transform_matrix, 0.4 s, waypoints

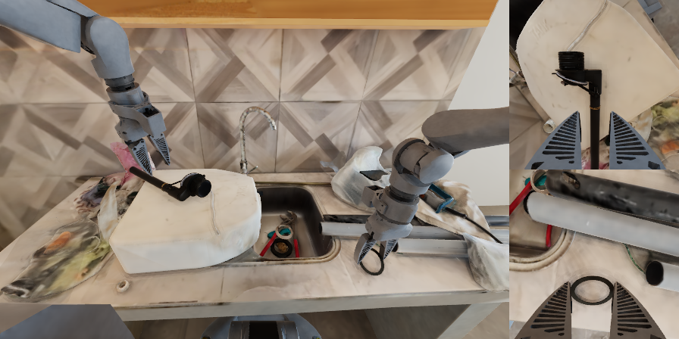R 165 -316 29, 4 0 -100, 18 -98 0, 73. L 310 324 256, 21 -1 -98, -80 57 -18, 51. Base. Camera -235 25 560, 86 0 -50, 0 -100 0
right matrix: 0.982 0.183 0.043 0.165 0.183 -0.983 0.005 -0.316 0.043 0.003 -0.999 0.029; gripper: 0.073
left matrix: -0.563 -0.800 0.206 0.310 -0.819 0.573 -0.013 0.324 -0.108 -0.176 -0.979 0.256; gripper: 0.051
base: 0.000 0.000 0.000

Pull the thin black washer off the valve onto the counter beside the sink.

right matrix: 0.982 0.183 0.041 0.164 0.183 -0.983 0.006 -0.314 0.041 0.002 -0.999 0.030; gripper: 0.090
left matrix: -0.563 -0.800 0.205 0.310 -0.819 0.573 -0.013 0.323 -0.108 -0.175 -0.979 0.256; gripper: 0.052
